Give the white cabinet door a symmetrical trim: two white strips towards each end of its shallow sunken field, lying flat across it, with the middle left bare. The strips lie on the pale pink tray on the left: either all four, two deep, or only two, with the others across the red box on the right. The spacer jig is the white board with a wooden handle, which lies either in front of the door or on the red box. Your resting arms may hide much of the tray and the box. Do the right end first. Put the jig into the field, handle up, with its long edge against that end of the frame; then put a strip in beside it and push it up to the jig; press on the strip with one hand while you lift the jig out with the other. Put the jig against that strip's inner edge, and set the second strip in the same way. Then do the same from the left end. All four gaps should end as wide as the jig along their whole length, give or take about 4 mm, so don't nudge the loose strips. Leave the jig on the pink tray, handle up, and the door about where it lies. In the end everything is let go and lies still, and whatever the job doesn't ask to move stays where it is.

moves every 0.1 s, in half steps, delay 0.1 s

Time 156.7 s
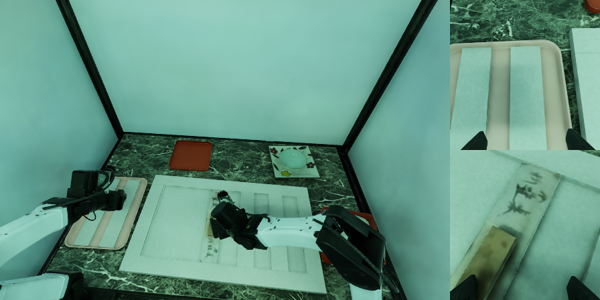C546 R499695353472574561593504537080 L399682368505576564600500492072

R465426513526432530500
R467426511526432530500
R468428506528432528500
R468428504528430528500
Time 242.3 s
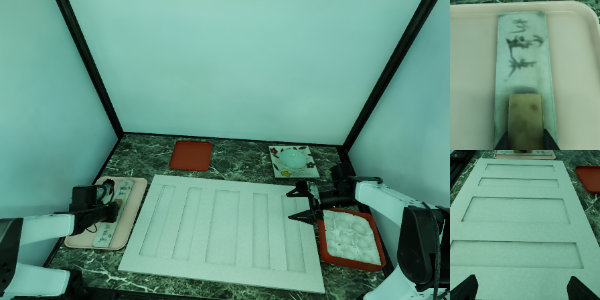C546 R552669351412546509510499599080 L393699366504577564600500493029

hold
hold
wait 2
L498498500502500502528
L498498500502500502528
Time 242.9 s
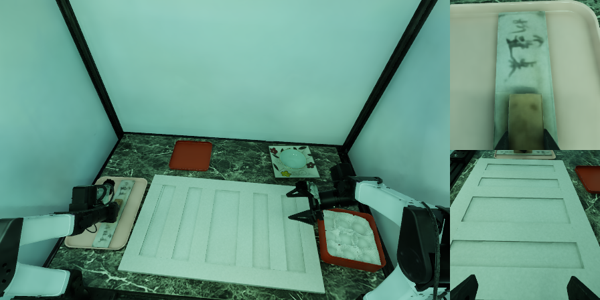C546 R552669351412546509510499599080 L393699366505577564600500493031

L500500500500500500522
L500502496
L500502496
L500504496
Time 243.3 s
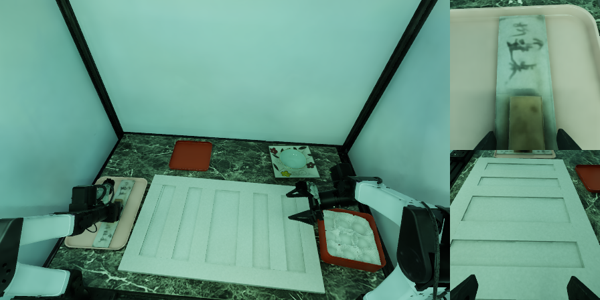C546 R552669351412546509510499599080 L393698366505576565600500493056

L500494498500500500500
L500486502504500500500
L498470506510500501500
L499458510516500501500
L499438508512500501500
L500424502
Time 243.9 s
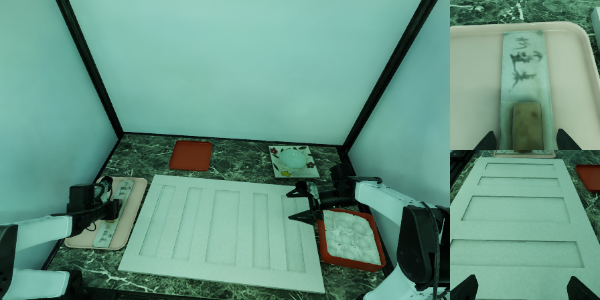C546 R552669351412547509510499599080 L393693368504572569600501493056

L499402488
L499380484
L499414482
L500464478488500499500
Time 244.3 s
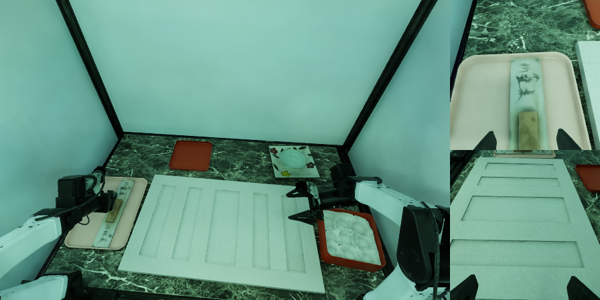C546 R552669351412547509510499599080 L393677368504566575600502493056

L500512480482500499500
L501520484484500499500
L500506496492500499500
hold
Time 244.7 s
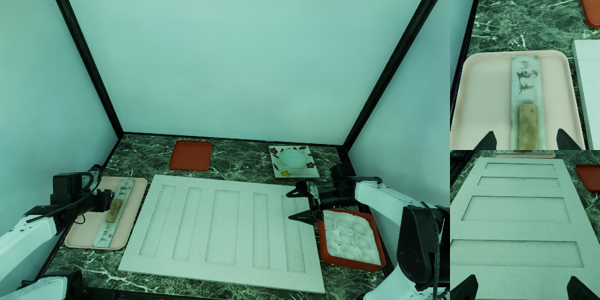C546 R552669351412547509510499599080 L393676365504570571600501493056

L500494504
L502492506
L502490506
L502494504
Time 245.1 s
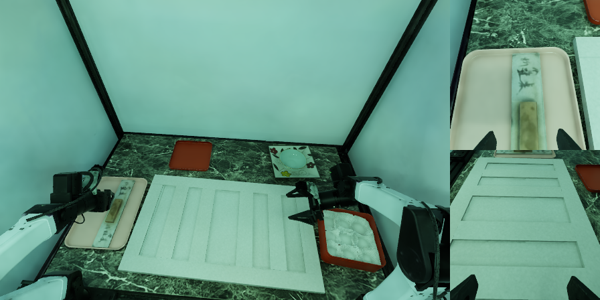C546 R552669351412547509510499599080 L392676365504572570600501493056

L502496502
hold
hold
hold
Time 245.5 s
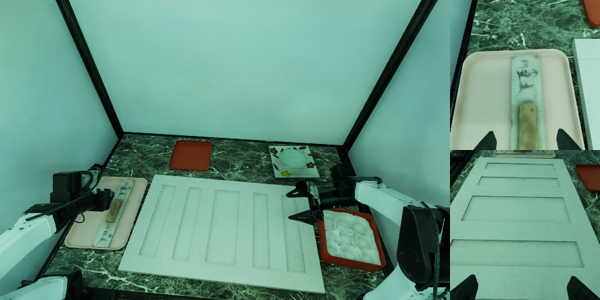C546 R552669351412547509510499599080 L392675365504571570600501493056

hold
hold
hold
hold
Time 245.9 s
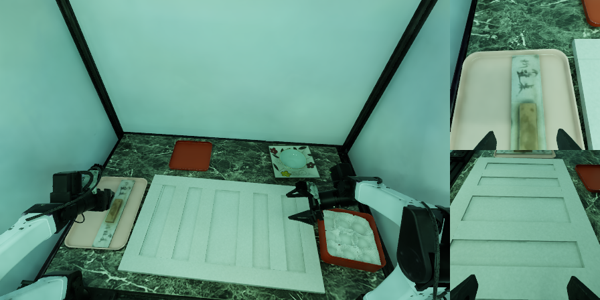C546 R552669351412547509510499599080 L393675365504571570600501493056

hold
hold
hold
hold
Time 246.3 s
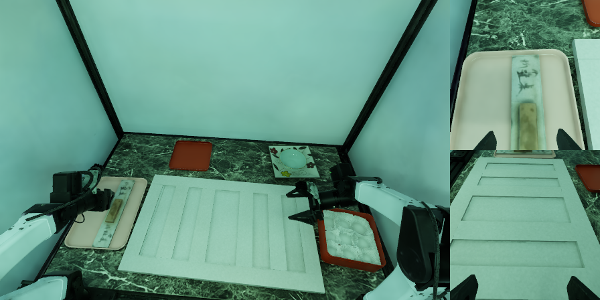C546 R552669351412547509510499599080 L393675365504571570600501493056

hold
hold
hold
hold
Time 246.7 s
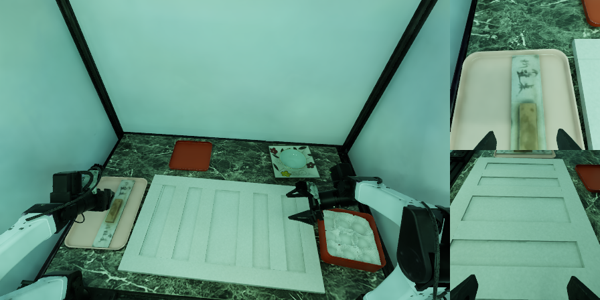C546 R552669351412547509510499599080 L393675365504571570600501493056

done
